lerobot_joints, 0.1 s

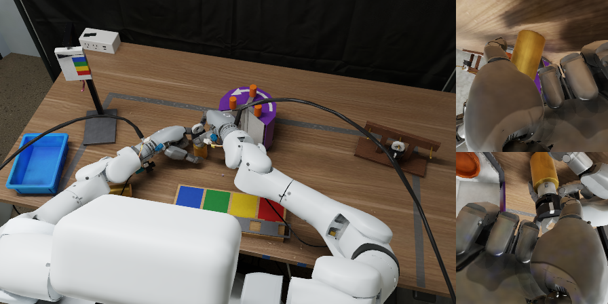R joints -14 -27 -70 -103 -12 -47 6, 583 112 101, 9 56 -82, -99 14 -2, 41, tips -23 -131 245, -21 -185 246, -3 -139 141, 17 -141 135, 35 -148 125. L joints 42 38 34 -71 16 -21 -1, 577 113 23, 6 -68 -73, 100 9 1, 55, tips -66 133 225, -65 199 226, -30 149 127, -9 151 124, 10 157 116. Camera -168 -104 1093, 58 10 -81, 17 -98 0
{"right_j1.pos": -14.3, "right_j2.pos": -26.7, "right_j3.pos": -69.6, "right_j4.pos": -102.8, "right_j5.pos": -12.5, "right_j6.pos": -46.9, "right_j7.pos": 5.9, "right_grip.pos": 43, "right_thumb_x.pos": -23.3, "right_thumb_y.pos": -131.3, "right_thumb_z.pos": 245.2, "right_index_x.pos": -20.6, "right_index_y.pos": -184.9, "right_index_z.pos": 245.8, "right_middle_x.pos": -3.2, "right_middle_y.pos": -139.2, "right_middle_z.pos": 141.4, "right_ring_x.pos": 16.9, "right_ring_y.pos": -140.9, "right_ring_z.pos": 134.9, "right_little_x.pos": 34.9, "right_little_y.pos": -147.6, "right_little_z.pos": 124.7, "left_j1.pos": 41.6, "left_j2.pos": 37.5, "left_j3.pos": 34.0, "left_j4.pos": -70.7, "left_j5.pos": 16.1, "left_j6.pos": -20.9, "left_j7.pos": -0.8, "left_grip.pos": 56, "left_thumb_x.pos": -65.9, "left_thumb_y.pos": 133.1, "left_thumb_z.pos": 225.0, "left_index_x.pos": -64.6, "left_index_y.pos": 199.2, "left_index_z.pos": 226.2, "left_middle_x.pos": -30.0, "left_middle_y.pos": 149.4, "left_middle_z.pos": 127.3, "left_ring_x.pos": -9.1, "left_ring_y.pos": 151.3, "left_ring_z.pos": 124.2, "left_little_x.pos": 10.4, "left_little_y.pos": 157.1, "left_little_z.pos": 116.0}

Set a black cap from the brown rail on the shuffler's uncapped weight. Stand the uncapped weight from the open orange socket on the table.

{"right_j1.pos": -14.3, "right_j2.pos": -26.7, "right_j3.pos": -69.6, "right_j4.pos": -102.8, "right_j5.pos": -12.5, "right_j6.pos": -46.9, "right_j7.pos": 5.9, "right_grip.pos": 0, "right_thumb_x.pos": -23.3, "right_thumb_y.pos": -131.2, "right_thumb_z.pos": 245.2, "right_index_x.pos": -20.6, "right_index_y.pos": -184.9, "right_index_z.pos": 245.8, "right_middle_x.pos": -3.2, "right_middle_y.pos": -139.2, "right_middle_z.pos": 141.4, "right_ring_x.pos": 16.9, "right_ring_y.pos": -140.9, "right_ring_z.pos": 134.9, "right_little_x.pos": 34.9, "right_little_y.pos": -147.6, "right_little_z.pos": 124.7, "left_j1.pos": 34.4, "left_j2.pos": 36.2, "left_j3.pos": 36.9, "left_j4.pos": -59.0, "left_j5.pos": 16.0, "left_j6.pos": -31.0, "left_j7.pos": -4.2, "left_grip.pos": 60, "left_thumb_x.pos": -65.9, "left_thumb_y.pos": 133.1, "left_thumb_z.pos": 225.0, "left_index_x.pos": -64.6, "left_index_y.pos": 199.2, "left_index_z.pos": 226.2, "left_middle_x.pos": -30.0, "left_middle_y.pos": 149.4, "left_middle_z.pos": 127.3, "left_ring_x.pos": -9.1, "left_ring_y.pos": 151.4, "left_ring_z.pos": 124.1, "left_little_x.pos": 10.4, "left_little_y.pos": 157.1, "left_little_z.pos": 116.0}
